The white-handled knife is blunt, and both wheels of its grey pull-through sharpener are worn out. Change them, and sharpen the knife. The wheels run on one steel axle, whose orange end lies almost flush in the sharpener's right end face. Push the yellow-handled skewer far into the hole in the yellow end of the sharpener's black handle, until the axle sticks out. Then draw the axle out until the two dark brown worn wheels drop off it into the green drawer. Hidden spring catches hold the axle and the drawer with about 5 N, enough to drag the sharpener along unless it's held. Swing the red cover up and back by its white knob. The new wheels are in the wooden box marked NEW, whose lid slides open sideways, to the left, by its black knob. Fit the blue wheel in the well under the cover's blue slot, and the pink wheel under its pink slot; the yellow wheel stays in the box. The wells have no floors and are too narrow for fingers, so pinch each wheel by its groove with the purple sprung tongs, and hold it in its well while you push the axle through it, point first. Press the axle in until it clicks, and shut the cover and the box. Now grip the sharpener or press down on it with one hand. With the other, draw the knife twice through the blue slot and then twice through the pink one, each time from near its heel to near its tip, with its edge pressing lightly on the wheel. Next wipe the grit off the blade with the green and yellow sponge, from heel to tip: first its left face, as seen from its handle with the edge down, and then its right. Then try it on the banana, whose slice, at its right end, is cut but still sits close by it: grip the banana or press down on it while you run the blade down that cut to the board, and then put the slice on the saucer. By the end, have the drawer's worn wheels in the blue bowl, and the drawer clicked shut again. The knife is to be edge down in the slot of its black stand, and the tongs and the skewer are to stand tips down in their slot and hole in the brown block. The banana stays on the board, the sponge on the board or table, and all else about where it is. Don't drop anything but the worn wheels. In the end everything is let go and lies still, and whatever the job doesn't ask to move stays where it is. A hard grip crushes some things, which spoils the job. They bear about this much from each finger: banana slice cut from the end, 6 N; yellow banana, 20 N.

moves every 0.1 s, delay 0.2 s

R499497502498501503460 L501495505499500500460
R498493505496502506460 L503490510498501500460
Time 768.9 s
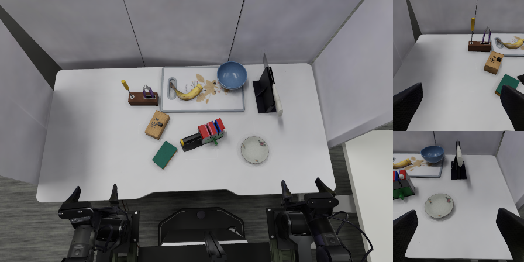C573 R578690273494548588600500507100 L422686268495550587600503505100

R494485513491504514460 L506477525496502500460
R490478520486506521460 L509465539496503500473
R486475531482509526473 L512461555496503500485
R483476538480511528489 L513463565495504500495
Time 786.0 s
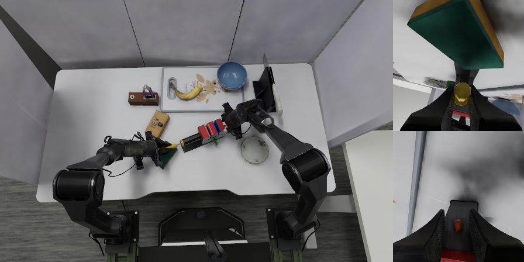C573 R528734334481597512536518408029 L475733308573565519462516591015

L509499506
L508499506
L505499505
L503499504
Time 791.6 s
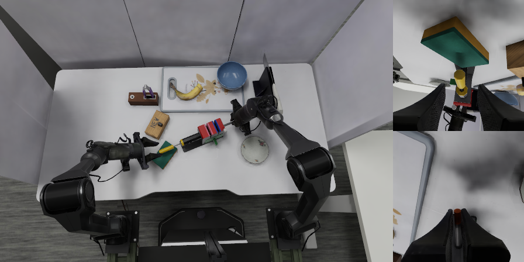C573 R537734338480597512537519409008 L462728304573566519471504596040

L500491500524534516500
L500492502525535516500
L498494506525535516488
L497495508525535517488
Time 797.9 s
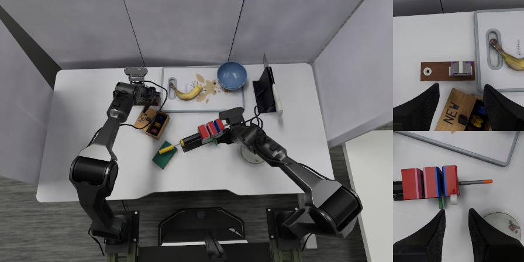C573 R527713320484591538594502535027 L447717361504590542600497495056

R494503504 L499499506
R495502504 L500498504
R494502503 L500499504
R494502503 L500499503
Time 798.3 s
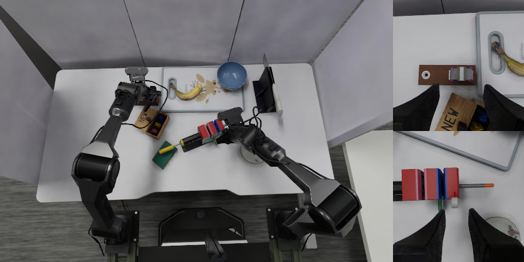C573 R527713320484591538593501537027 L446718362504590543600498496056

R494502503 L500499503
R494502503 L500499503
R494502503 L500499503
R496501502 L500499503
R497500501 L500499503
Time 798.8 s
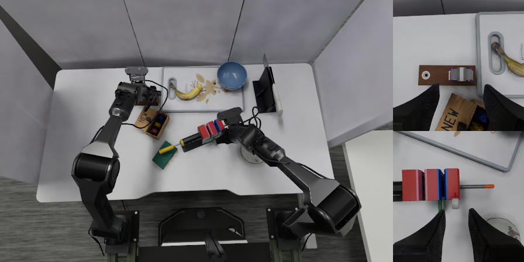C573 R526714321484591539593501538027 L446718362504590543600498497056

R499500501 L500499503
L500499502
hold
hold
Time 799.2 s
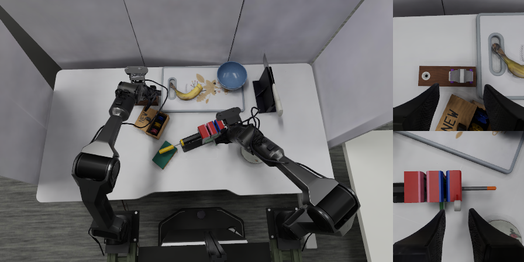C573 R526714321483590539593501538027 L446718363504590544600498497056

hold
R498506504500500501492 L500507504
R497512507500500500492 L500514507
R497517509500500500495 L500523511500500500489
R497518510 L500528514500500500489
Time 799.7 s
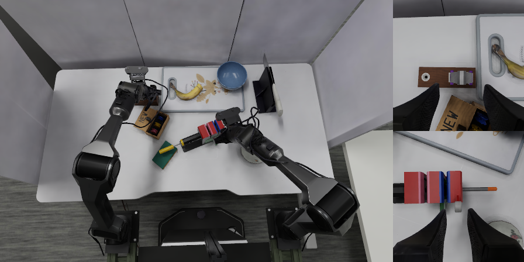C573 R525715322483590539592501538021 L447719364504590544600498497056

R499512507500500500488 L499524513500500500493
R501506504500501500488 L499519511
R501502502500501501493 L498510507
L498504504
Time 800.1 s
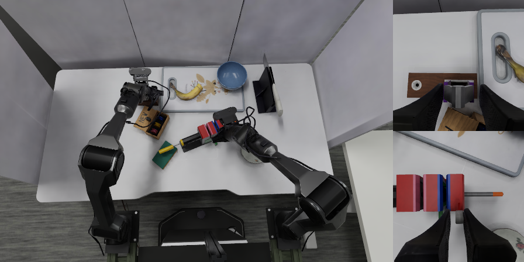C573 R524720324483591539592500538010 L447728367504590543600497496045

R498497506 L497500502
R496492510 L497499501
R493488517 L497499500500500501487
R492485521 L497500500500500501487
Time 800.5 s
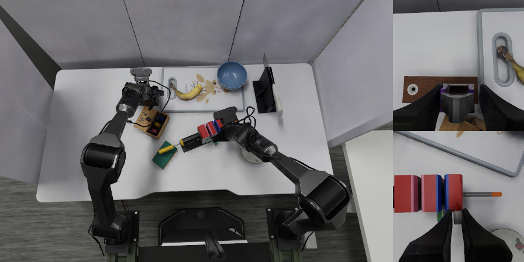C573 R524719325483590539592500538010 L448729368504590544600497496045

R491487523 L497492500500500500492
R491490523 L498483499
R491495523 L498470499
R491498522 L497459498
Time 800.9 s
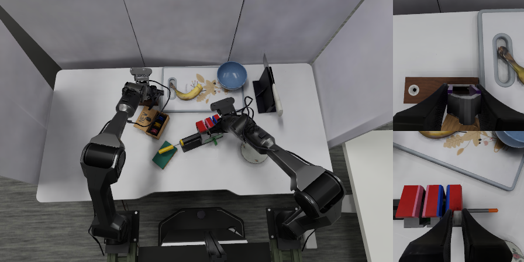C573 R520714333482589541592501538010 L447728369503590544600498496033

R491501522 L500454493500502500500
R491503522 L502455489499504500500
R492507522 L512467471498513500500
R492509521 L522477456498522500500
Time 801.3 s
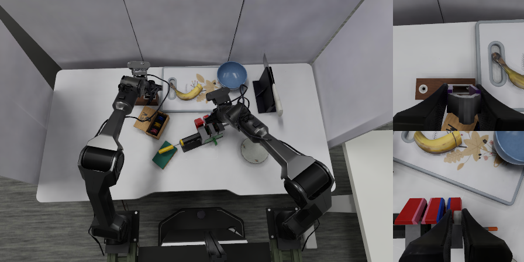C573 R517714342482590541592501538010 L447716368503590544600499495033

R493510518 L527487443499528500500
R494510515 L530494438499530500500
R497506508499500500520 L523506453500523499500
R499503502499500500520 L515516468501515499500
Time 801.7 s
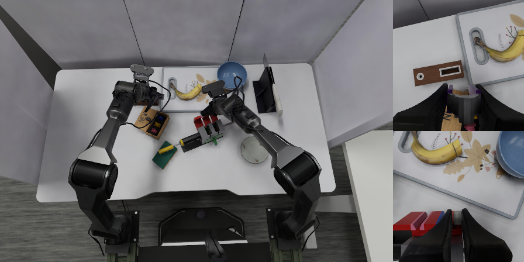C573 R513718349483590541592500538010 L454710354514591540595499469033

R500499499499500500513 L508521484501508499500
R500498500 L504522493501503499500
R502490496 L502513497
R503483493 L502508498
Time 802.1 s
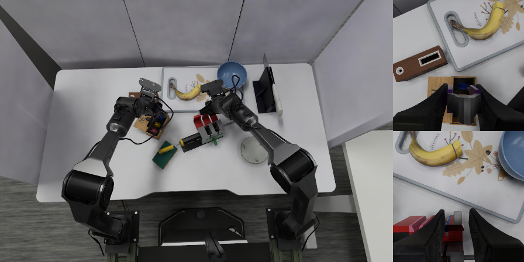C573 R513719349483590540592500538029 L458716347519590538590499457033

R508475488497504502500 L502505497
R512468485496508504500 L502504496
R518478486492519509500 L501504496
R522490487488529513500 L501504495
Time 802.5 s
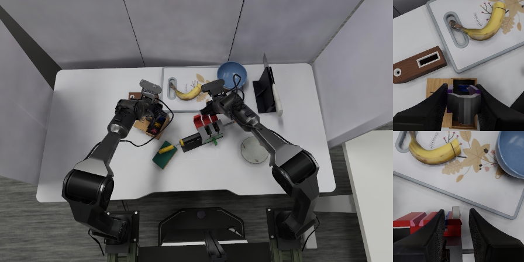C573 R515715347484591539593501537029 L458717347520590540590499457033

R527504489484538515500 L501504496
R530511489481542516500 L501504496
R529512489480544516500 L501503496
R527511489480544517500 L501503496
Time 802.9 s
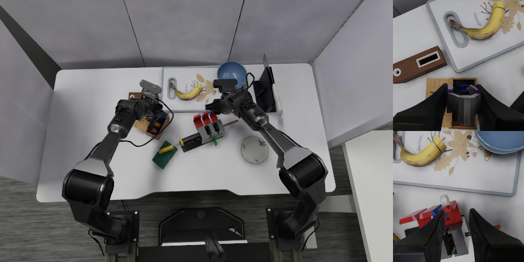C573 R522715345484593532599517501029 L458717347520590540590499457033

R525510488481544516500 L501503496
R524510487481544515500 L501503496
R522509486480545514500 L501503496
R521507485480545514500 L501503496
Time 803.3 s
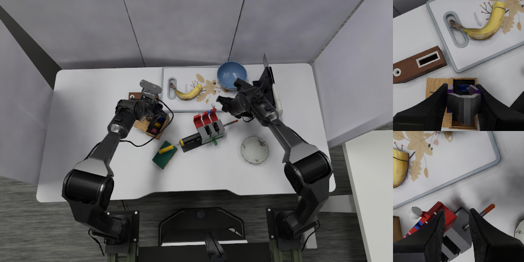C573 R531720344482596521583526450029 L458717347520590539590499457033

R518508486482541513500 L501502498
R516511487483536511500
R510514490488523508500
R505516493493513505500
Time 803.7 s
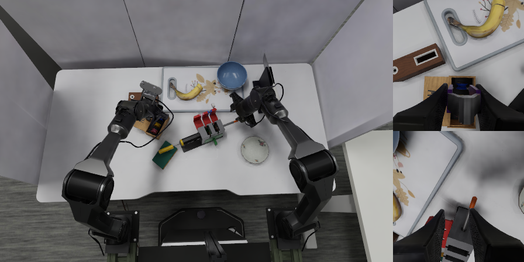C573 R538724341478597512544521413029 L459718346520590538590498457033

R501512495496505503500
R500507498498503502500
R500502499
hold
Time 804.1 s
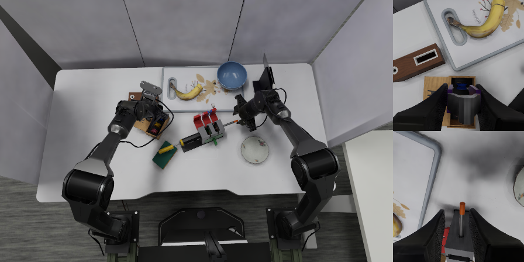C573 R539728339476597510537518409029 L459718346520590538590498457033

R500500498
R501500498
hold
hold
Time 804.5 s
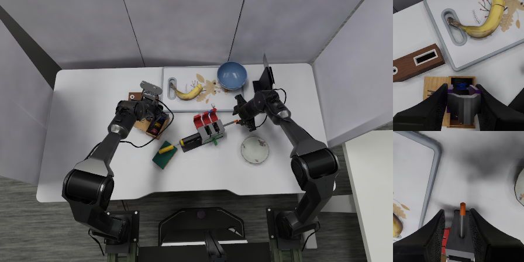C573 R539728339476597510537518409029 L459718346520590538590498457033

hold
hold
hold
hold
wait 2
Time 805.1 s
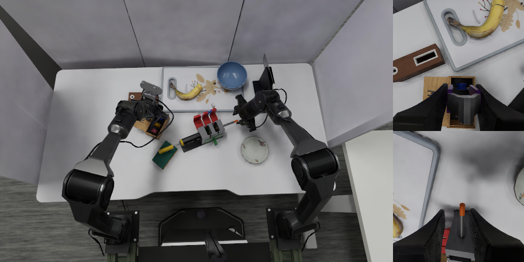C573 R539728339475596509536518408029 L459718346520590538590498457033

R500504498500500499500 L500504500500501499500
R499508498 L500508500499501498500
R499513499501501498491 L500513500
R498515501502501498491 L499517500499500498500
R499515502502501498494 L497519500
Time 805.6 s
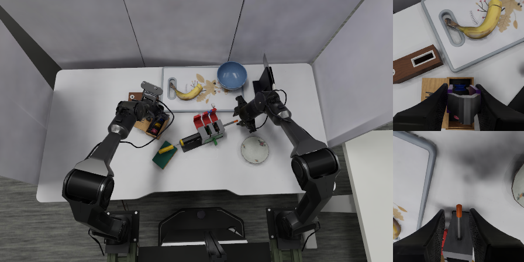C573 R540730338476597509535517408023 L460720346523590538589496455033

R498514501 L497519501
R498509501 L497517501
R499505501 L497514501
R499503501 L497512500
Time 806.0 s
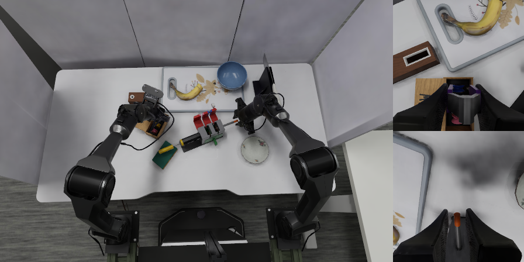C573 R540734338476597510533518407020 L460725346524589538589495455033

R499502501 L497510500
R499502501501498499487 L497508500
R499502501501498499487 L497505500
R499502501501499499494 L497503500
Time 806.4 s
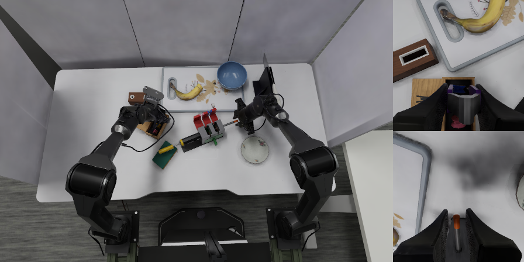C573 R540734338476597510533518407011 L460727346524589538589495455033

R499502501 L497503500
R499502501 L497503500
R499502501 L497503500
R499502501 L497502500
R499502501 L497502500
R499501501501498497500 L497502500
R499499502502497495500 L498502500
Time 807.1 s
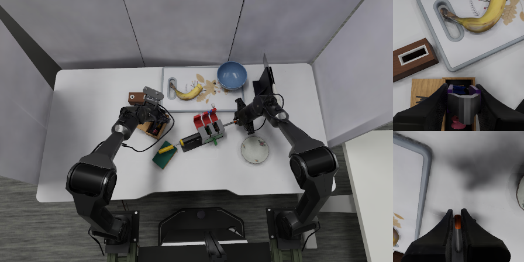C573 R540734339477597510534518408008 L460727346524589538589495455033

R501499502501498496500 L498502500499500500489
R503499503501498497500 L498502500499500500489
R505499503 L498496500499500500493
R506499504 L498491499499499500493
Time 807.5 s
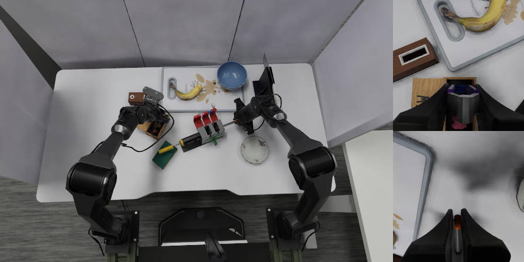C573 R540734339480597511536518408008 L460728346524589538589495455029

R506499503 L498481499499499500493
R505499503 L499472499
R505499503 L499461500
R505499503 L500455500501501500490
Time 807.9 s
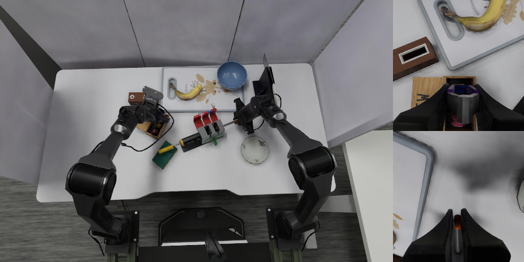C573 R540734339480597512537518409008 L460724346524590537590494456029

R505499502 L513452500502505500490
R505499502 L525452500503509500490
R505499502 L541454497504514499490
R505499502 L552456494504518499490
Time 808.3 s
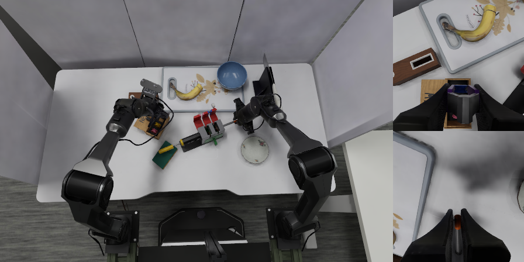C573 R540734339480597512537518409008 L463712347526589538588495452029

R505499502 L558460489503521500504
R504499502 L561464485502523500500
R504499502 L563473479500524501490
R503499502 L563479475500524501490
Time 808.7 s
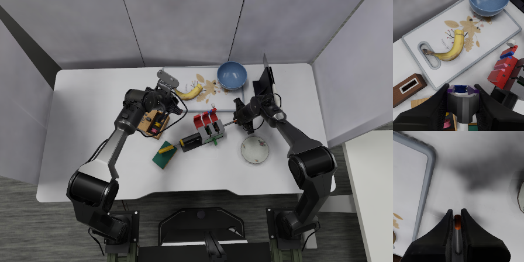C573 R540734339481597512537518409008 L484697346536587535573497432029

L563486470498525502490
R498498500 L562492467497525503490
R498498500 L556501466496524504490
R498498500 L549508465496522504504
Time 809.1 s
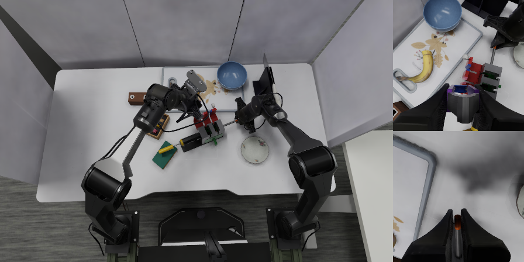C573 R541734340481598512537518409008 L504693339542587524555497416029

R498498500 L532517475497515503490
R498498500 L518522485498509502493
L507522494499504501493
L502521499500501500493
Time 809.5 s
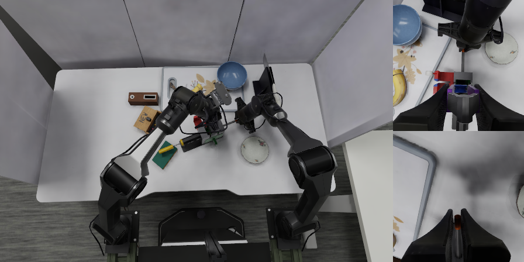C573 R541734340481598512537518409008 L517699330543590512537495407029

L501514500
L501506501
hold
hold
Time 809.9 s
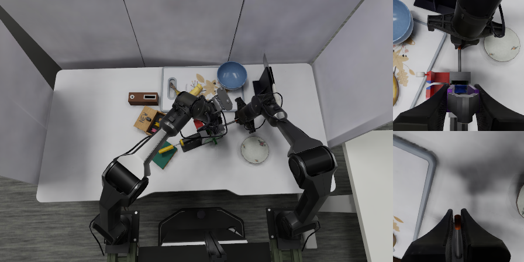C573 R541734340481598512537518409008 L518704330543590512536495407029

hold
L499494500
L498490500
L490490496
L482491492
L474492489
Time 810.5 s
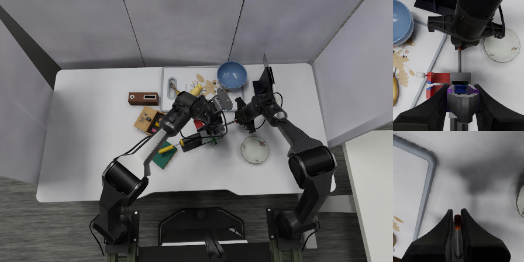C573 R541734340481598512537518409008 L517703330543590512536495407029

L470493489
L474495491
L478497493
L487501496
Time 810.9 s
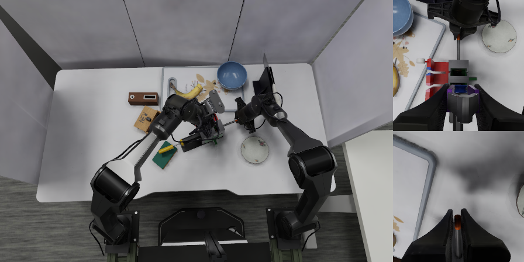C573 R541734340481598512537518409008 L509701326543590511536494407029

L494503499
L498504500
L499505500
L498503500
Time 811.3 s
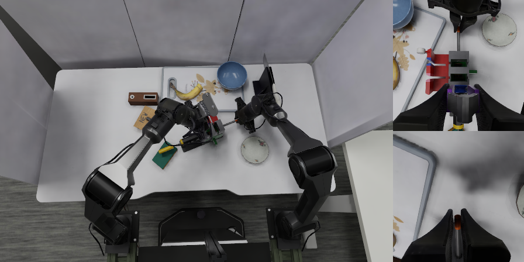C573 R541734340481598512537518409008 L506703325543590511536495407029

hold
L499498500501499500508
L499497500
L499497500
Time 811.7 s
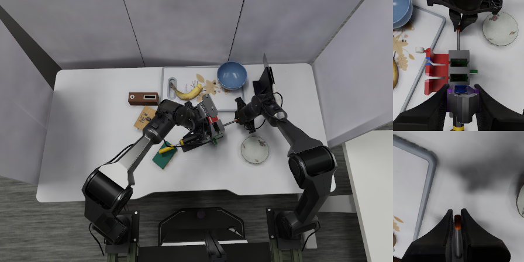C573 R541734340481598512537518409008 L506704325543590512536495407029

L498497500
L497498500
L498500500
L498504500
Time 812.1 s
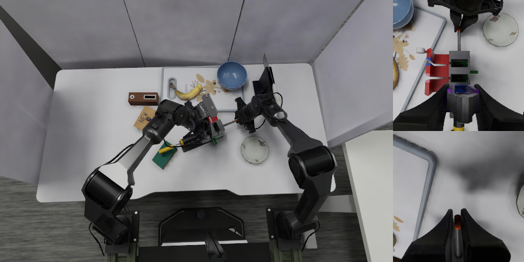C573 R541734340481598512537518409008 L506704325543589512536495407029

L499507500
L499507501
L500507501
L500508501
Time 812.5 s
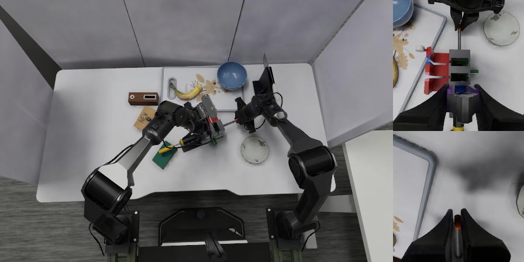C573 R541734340481598512537518409008 L506706325543589513537495407029

L500509500
L500510500
L499510499
L499510498
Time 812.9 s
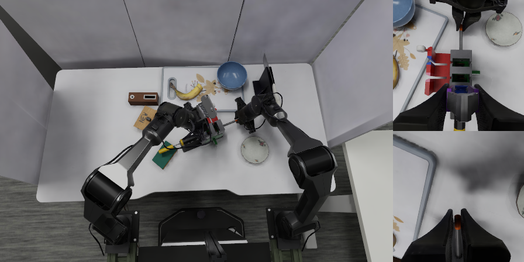C573 R541734340481598512537518409008 L506706326544589514537496407029

L499510498
L499509498
L499510498
L499510498
